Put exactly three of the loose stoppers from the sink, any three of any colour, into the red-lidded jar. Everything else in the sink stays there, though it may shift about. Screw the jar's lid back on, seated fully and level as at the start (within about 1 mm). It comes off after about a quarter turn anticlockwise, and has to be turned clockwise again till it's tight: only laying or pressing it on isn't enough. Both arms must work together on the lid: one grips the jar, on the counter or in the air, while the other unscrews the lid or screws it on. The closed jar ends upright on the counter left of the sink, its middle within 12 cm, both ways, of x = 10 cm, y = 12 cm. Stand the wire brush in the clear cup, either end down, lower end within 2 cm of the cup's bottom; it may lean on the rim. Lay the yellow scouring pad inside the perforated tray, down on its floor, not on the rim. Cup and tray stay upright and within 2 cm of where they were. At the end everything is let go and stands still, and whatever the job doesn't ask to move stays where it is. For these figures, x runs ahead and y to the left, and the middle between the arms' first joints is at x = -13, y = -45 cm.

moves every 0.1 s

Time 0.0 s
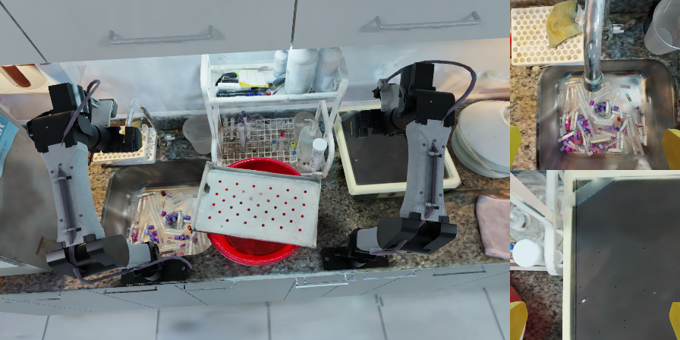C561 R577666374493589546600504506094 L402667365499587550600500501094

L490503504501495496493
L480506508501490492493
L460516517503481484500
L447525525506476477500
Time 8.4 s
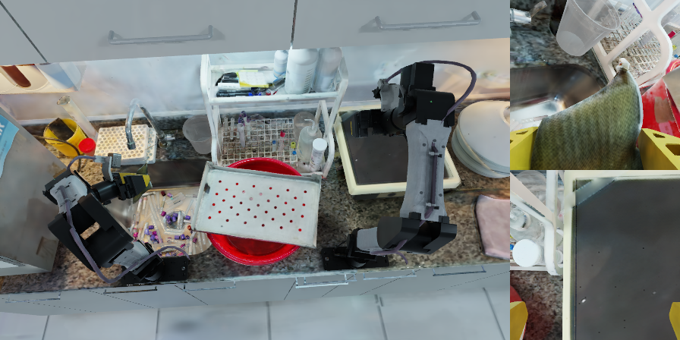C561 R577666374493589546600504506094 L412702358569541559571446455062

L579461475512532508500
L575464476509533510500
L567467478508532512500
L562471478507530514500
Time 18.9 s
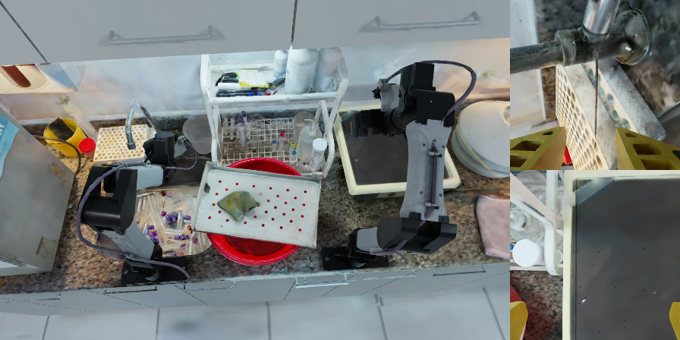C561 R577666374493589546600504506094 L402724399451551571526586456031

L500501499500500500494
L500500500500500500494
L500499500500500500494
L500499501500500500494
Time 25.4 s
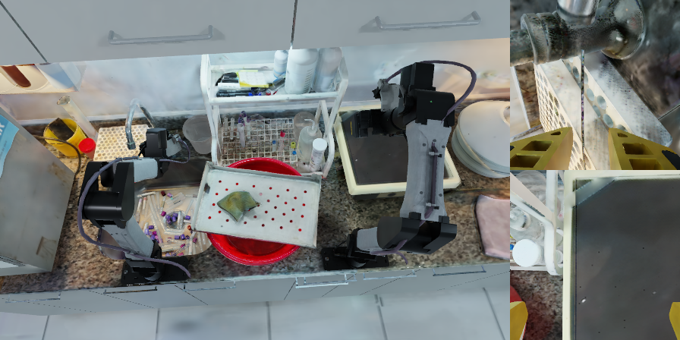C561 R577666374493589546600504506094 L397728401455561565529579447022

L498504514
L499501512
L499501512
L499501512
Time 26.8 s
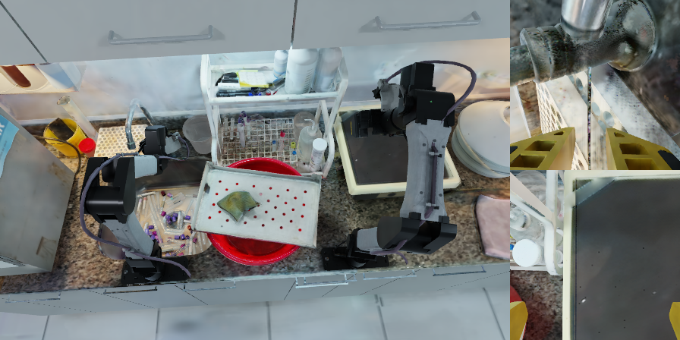C561 R577666374493589546600504506094 L396729405456561566528579446017

L500500500500500500488
L500500500500500500490
L500500500500500500493
hold
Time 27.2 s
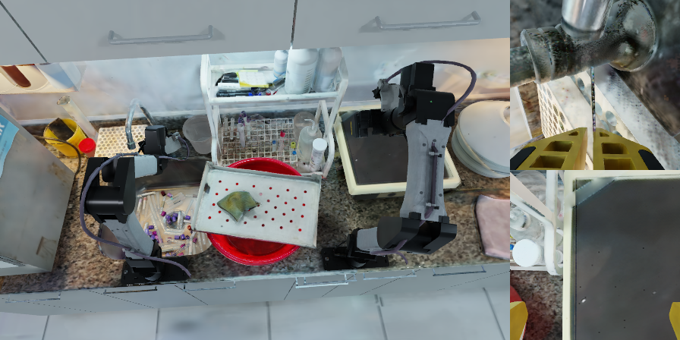C561 R577666374493589546600504506094 L396729405456561567527579446003

hold
hold
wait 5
L503488497503500499499
L506476494506501499499
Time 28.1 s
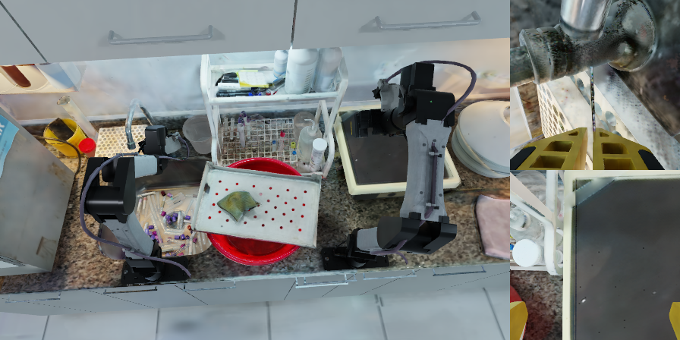C561 R577666374493589546600504506094 L396729405457561567528579446002

L517470486506501498499
L525467478506502497499
L530474470506497492499
L528481465507490488499
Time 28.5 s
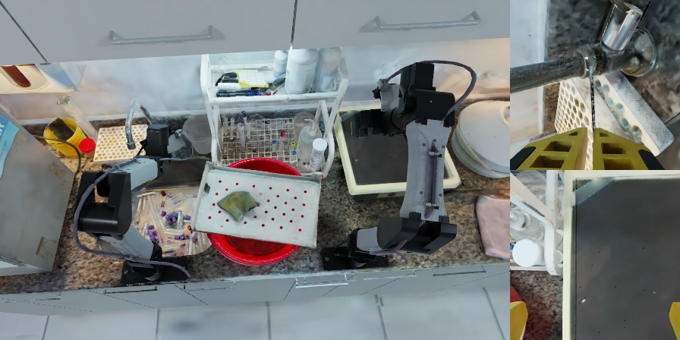C561 R577666374493589546600504506094 L404719400461559571533581451003

L521481470512482483499
L515477477516476479499
L511474484520473474499
L511469490523472471499
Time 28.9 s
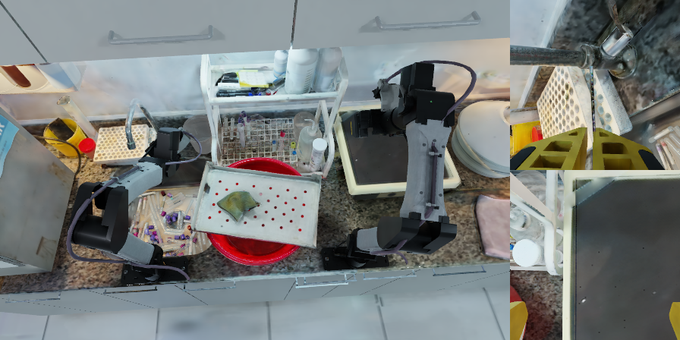C561 R577666374493589546600504506094 L411716394459559570558576471003

L512461497526473468499
L512457500527474467499
L510456502527476466499
L509458501526478465499
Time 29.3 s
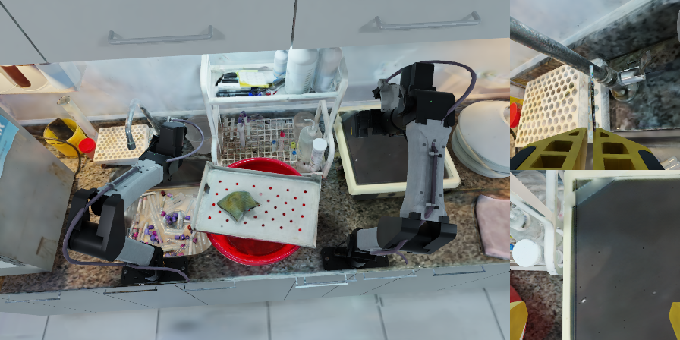C561 R577666374493589546600504506094 L415707394459554573583555506003

L508459501524480464499
L509459501523482463499
L511460503522484462499
L512461503521486462499
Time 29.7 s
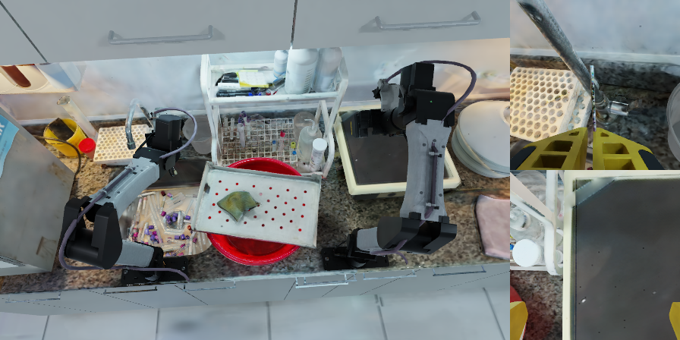C561 R577666374493589546600504506094 L417697396463551578593518533003

L511461503520487462499
L510461503519488463499
L508460506518489465499
L506460508518489468499
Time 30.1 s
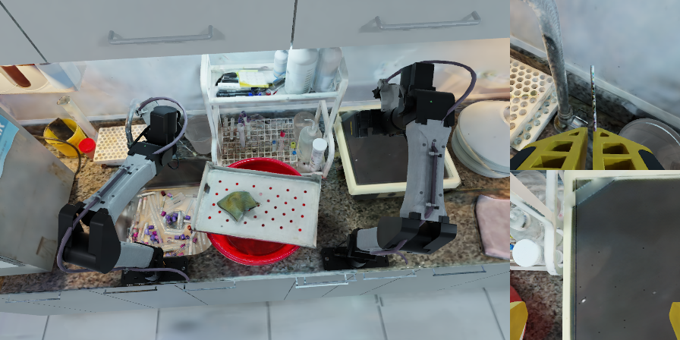C561 R577666374493589546600504506094 L421687399471547583587477544003

L504464516516489477499
L500470524513489485499
L502483533510490494499
L502498535505491501499
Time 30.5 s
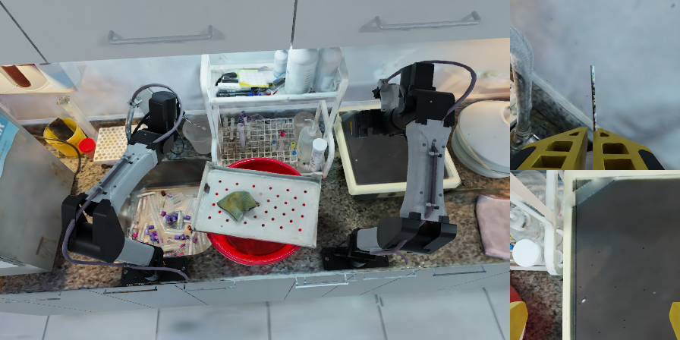C561 R577666374493589546600504506094 L423679409470539587576454547003

L501506526502493504499
L499504518501494505499
L498497508501496504499
L497493503502497504499
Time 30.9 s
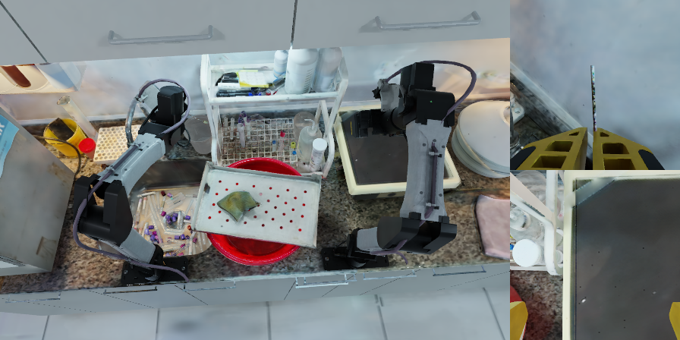C561 R577666374493589546600504506094 L423682415465539586574455550003

L498493500501498503499
L498495499500498504499
L499495499500499504499
L499497498500499504499
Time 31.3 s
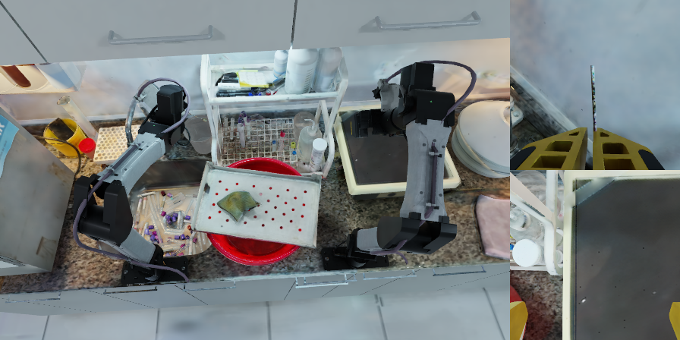C561 R577666374493589546600504506094 L423681415464537586573454551003

L500499498499500503499
L501499499499500503499
hold
hold
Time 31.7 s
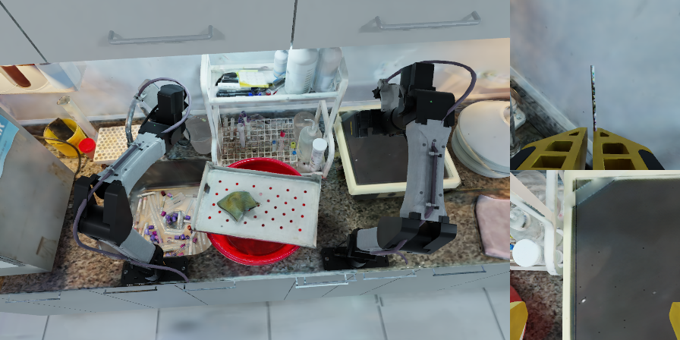C561 R577666374493589546600504506094 L423680415463536585574456551003

hold
hold
hold
hold
L501517501500500502499
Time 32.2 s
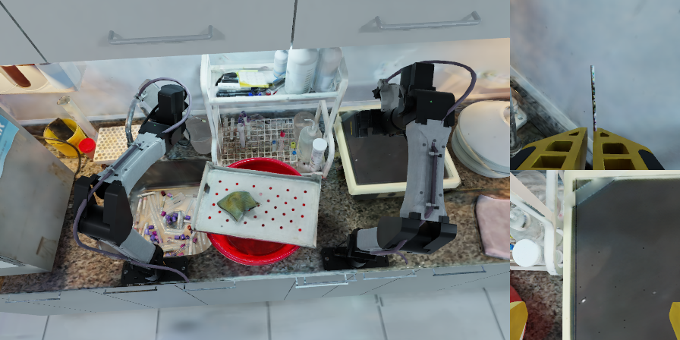C561 R577666374493589546600504506094 L423680415462536586574456551003

L501534502501499504499
L504557499498500508499
L504579495492500511499
L505573491492500510499
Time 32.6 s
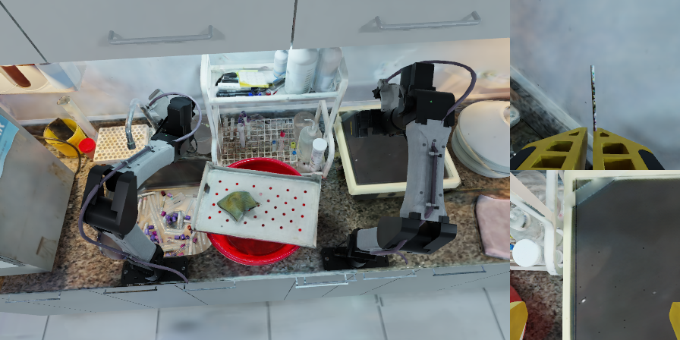C561 R577666374493589546600504506094 L425693417461531587577459549003

L504558489494500507499
L502537489497500504499
L500525490498499502499
L499521491
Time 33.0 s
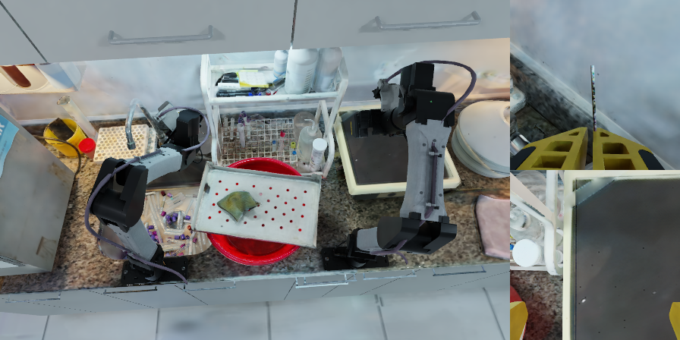C561 R577666374493589546600504506094 L427703416461531586579463549003

L499522491499499502499
L498520492
L497518492497499501499
L496514493497499501499
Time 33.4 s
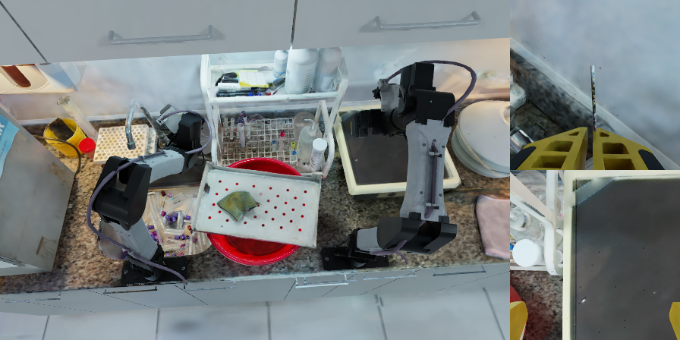C561 R577666374493589546600504506094 L428705415460530587579463549003

L497512493
L497512493
L497512493
L497509495
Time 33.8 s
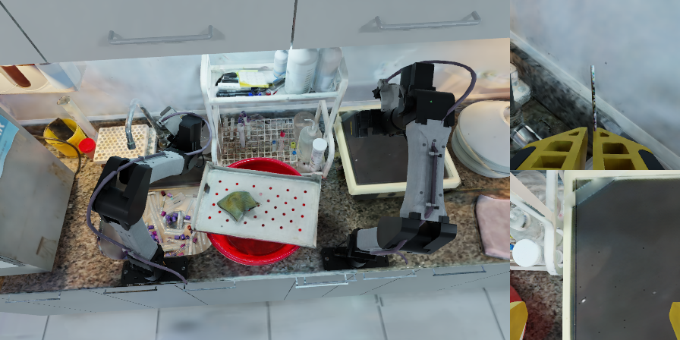C561 R577666374493589546600504506094 L427707414459531586579464550003

L498505497
L499502499
hold
hold
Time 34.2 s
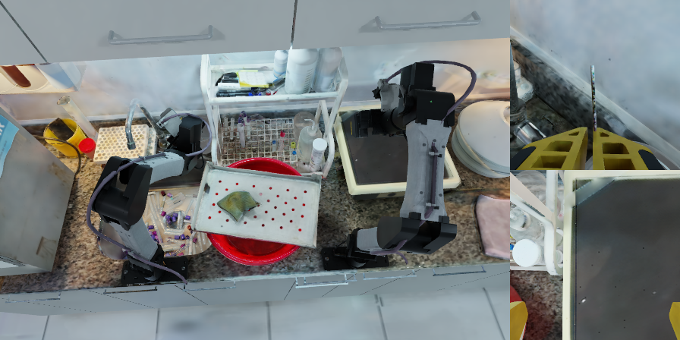C561 R577666374493589546600504506094 L427708414459532586579465550003

hold
L500500500500500500540
L500500500500500500540
L500500500500500500540
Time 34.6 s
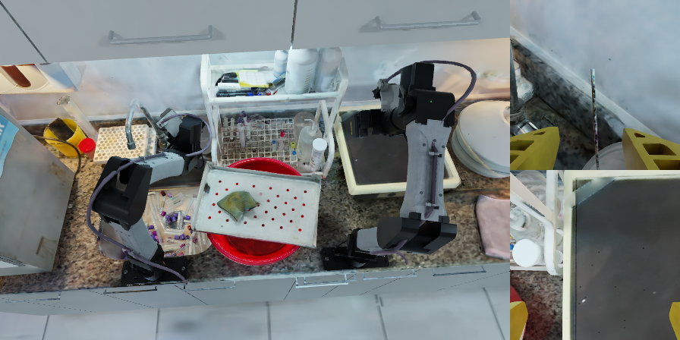C561 R577666374493589546600504506094 L427708414459532586579465550046

L500500500500500500525
L500500500500500500515
hold
hold
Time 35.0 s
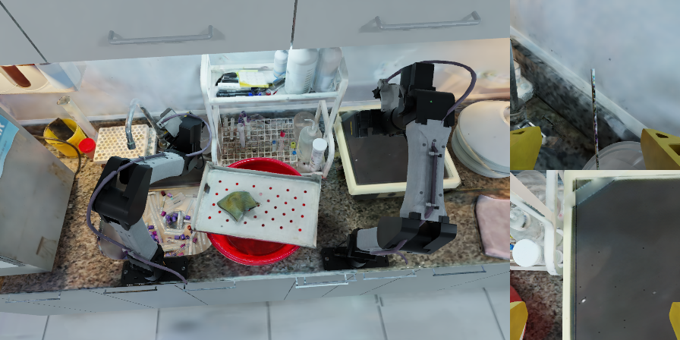C561 R577666374493589546600504506094 L427708414459532586579465550065

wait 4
L504496490
L508493480
L503482467500502500500
L495466459502502499500
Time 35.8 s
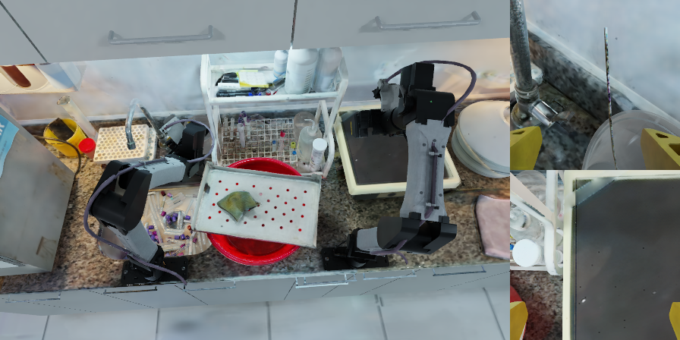C561 R577666374493589546600504506094 L429710406460535585580469551065

L482457445503503498500
L476459434502504498500
L466476427500499503500
L461489428500494507500
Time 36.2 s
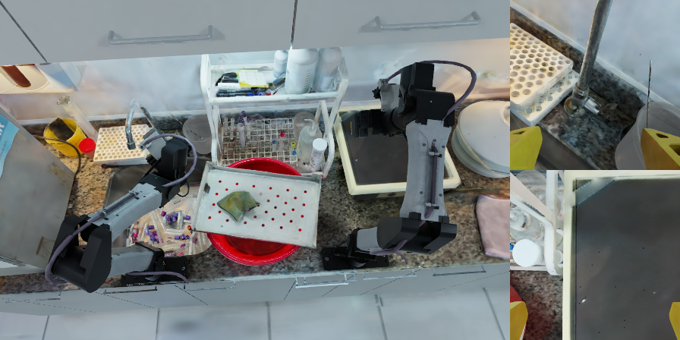C561 R577666374493589546600504506094 L420700383460536584581470551065

L448508437498487507500
L435517446496480506500
L427526460491477502500
L423532469487476499500
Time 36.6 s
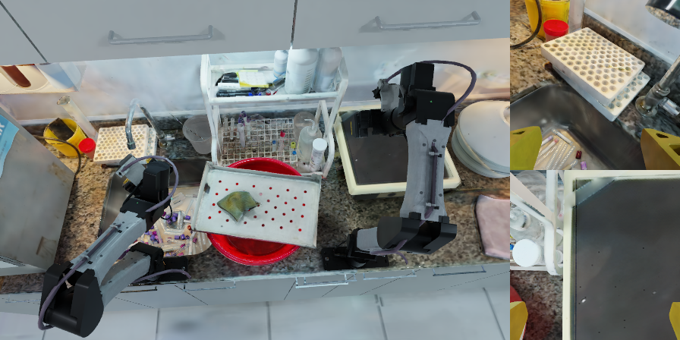C561 R577666374493589546600504506094 L398707364440539570569480570065

L425536490480484493500
L428538508475492488500
L435530534483501481500
L442513557498507476500
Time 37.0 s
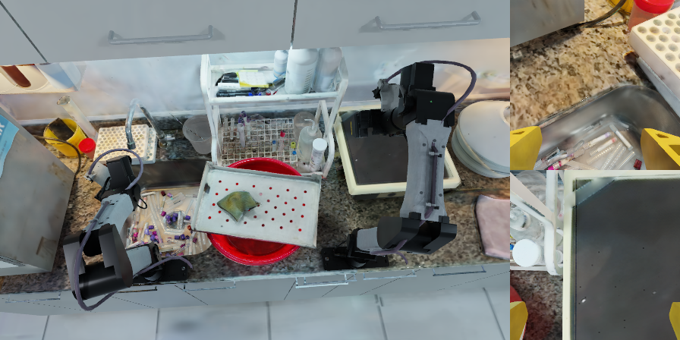C561 R577666374493589546600504506094 L373722360433561543549493587065

L445501570509511478500
L448500575511513480500
L458495576503507492500
L464487577495499504500
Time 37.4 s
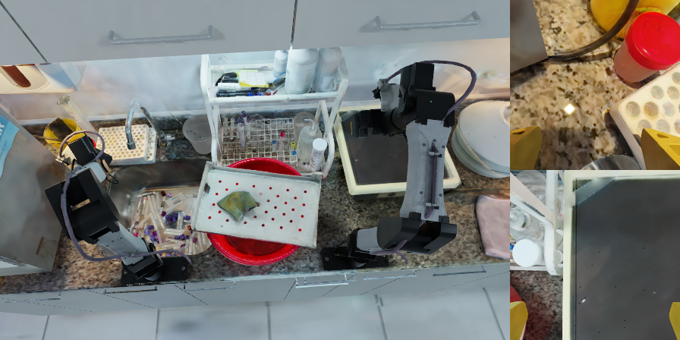C561 R577666374494589546600504506094 L351727383447572545547481586065

L479476565491493515500
L489469552490489522500
L493472532492488521500
L489477520495489518500
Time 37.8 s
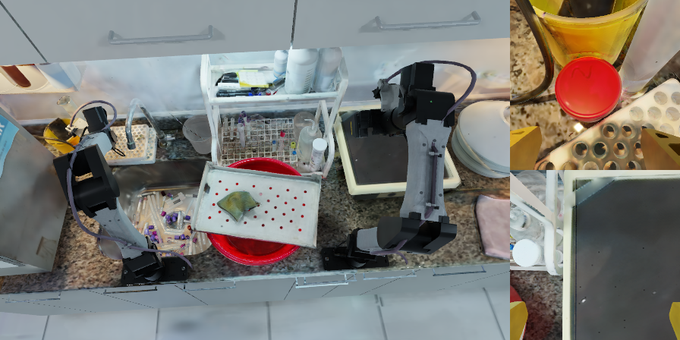C561 R577666374494589546600504506094 L350723400436568535546497589065

L484489508498491511500
L483497503500494506500
L485501504501497503500
L486501507502498502500
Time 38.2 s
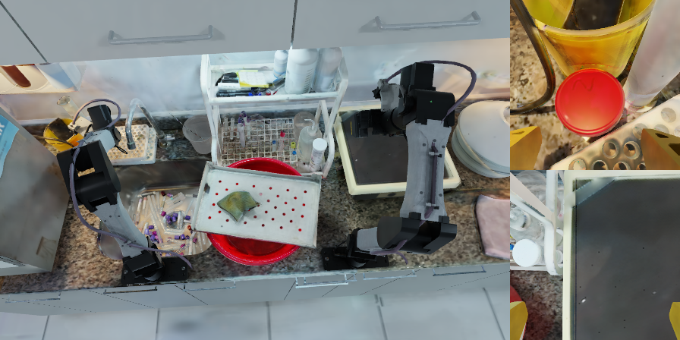C561 R577666374494589546600504506094 L347724402429564529541504591065

L489499506
L490495504
L491490505502499502500
L491488505503499502500
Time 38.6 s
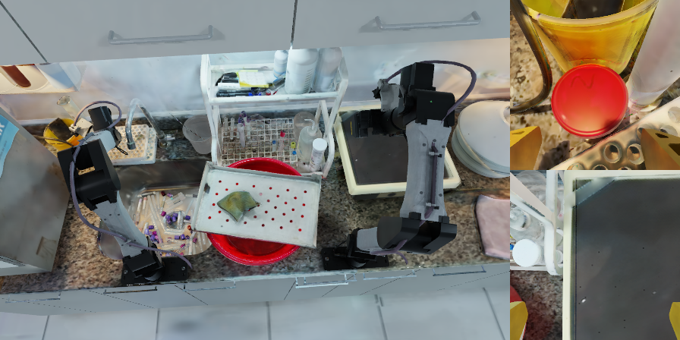C561 R577666374494589546600504506094 L347726401429564528541505591065

L491489505503499502500
L491489505503499502500
L493491504
L496494503
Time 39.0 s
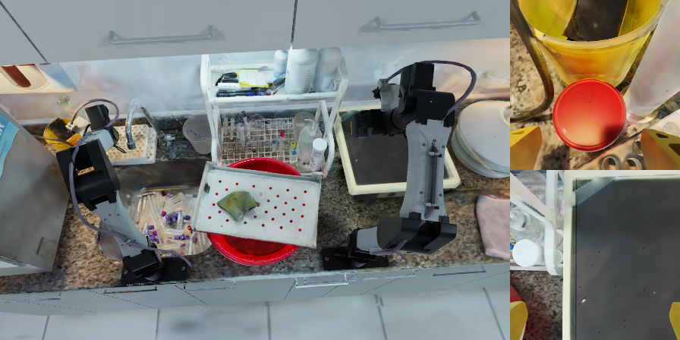C561 R577666374494589546600504506094 L345724403428563529540503592065

L499498501
hold
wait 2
L498500500
L495501501
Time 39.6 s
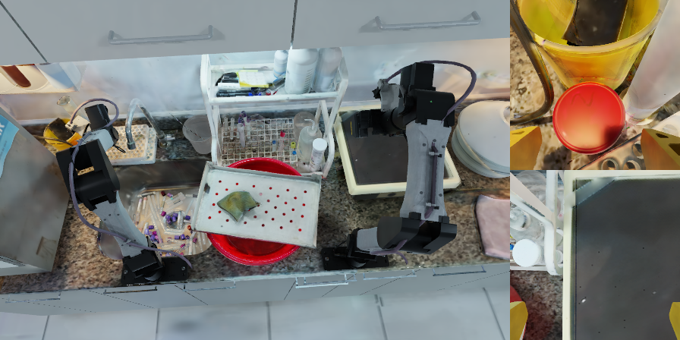C561 R577666374494589546600504506094 L344723403428562530540503592065

L494500501
L494501501
L497501501
L499501502
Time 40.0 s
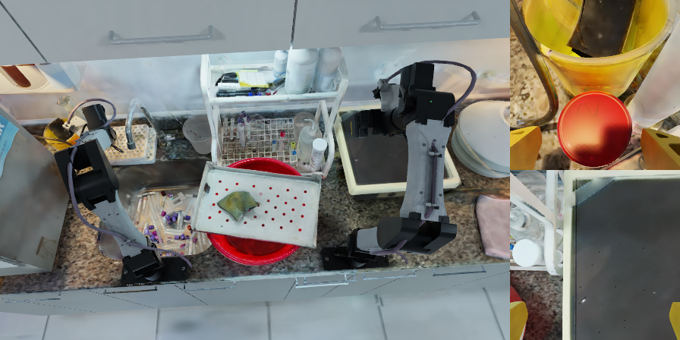C561 R577666374494589546600504506094 L342723402427562529539503592065

L501501502
L501501502
L501501502
L501501502
L501501501
L501501501
L501501501
hold
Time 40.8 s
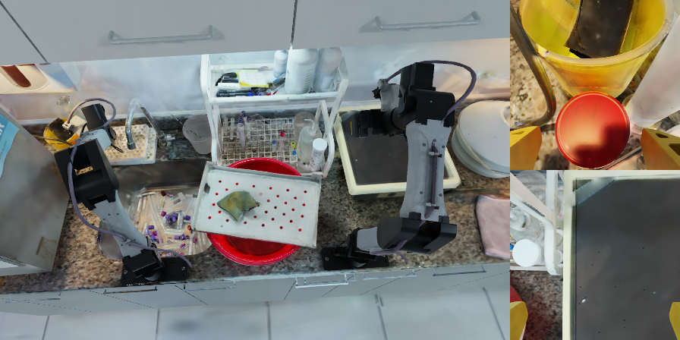C561 R577666374494589546600504506094 L342723403427562529539503592065

L499503501
L498505501
L496507501
L496507501
